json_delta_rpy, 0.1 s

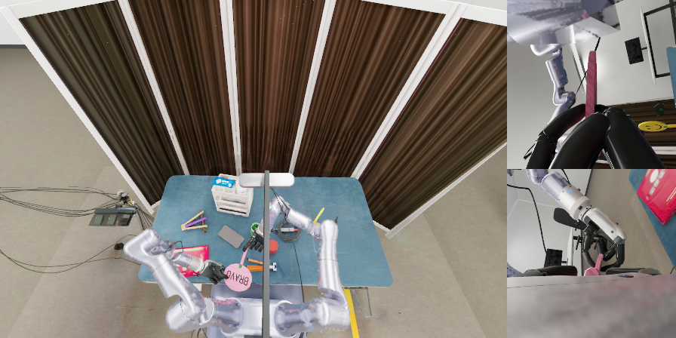R 261 71 244, -49 85 -20, 28 -6 -96, 30, tips -14 97 114, -32 117 142, -31 74 86, -43 74 67, -58 71 57. L 150 139 192, -21 -93 29, 27 -35 -90, 6, tips 16 99 108, 42 103 136, 34 77 77, 47 83 63, 62 81 51. Camera -63 18 1289, 62 2 -79, 3 -100 0

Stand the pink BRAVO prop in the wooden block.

{"right": {"position": {"x": 2.2, "y": -3.9, "z": 1.4}, "grip": 0.37}, "left": {"position": {"x": 0.1, "y": 0.1, "z": -0.4}, "grip": 0.00}}
